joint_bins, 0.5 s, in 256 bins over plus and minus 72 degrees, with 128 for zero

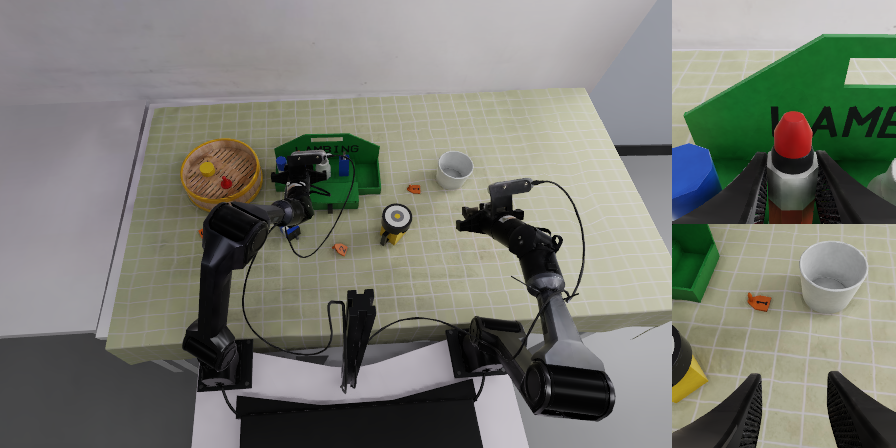R joints -11 52 -32 28 30 -38, 269 -291 190, 73 13 -67, 16 -99 -1, 34. L joints -34 120 -63 -48 -41 29, 501 114 89, 93 -1 -36, -1 -100 0, 24. Camera -196 48 991, 48 -2 -88, -5 -100 0

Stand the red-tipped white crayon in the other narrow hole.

128 128 128 128 128 128 92 128 131 127 132 124 123 0
